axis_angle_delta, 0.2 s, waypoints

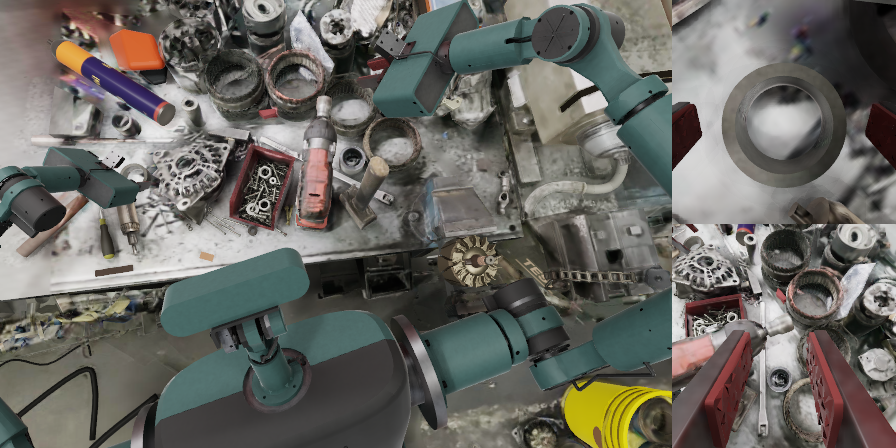R 673 -263 364, 47 44 -77, 68 -73 0, 24. L 775 217 41, 26 -33 -91, -79 -62 0, 76. Base. Head 0 51. Camera 362 -73 932, 18 -11 -98, -32 -95 5

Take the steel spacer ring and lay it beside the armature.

right position: 0.0 0.0 0.0; rotation: -0.12 0.74 0.66 0.1; gripper: 2.5
left position: 0.0 0.1 4.4; rotation: 0.19 0.59 0.79 0.2; gripper: 7.6
base: 0.0 0.0 0.0
head: 0.0 -0.1
